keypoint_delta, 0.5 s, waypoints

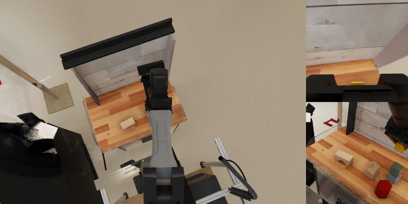R 1 860 292, -15 73 66, 97 -3 25, 25. Camera 975, 0 96 27, 100 0 0

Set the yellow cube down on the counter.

R437578499522506496474508483
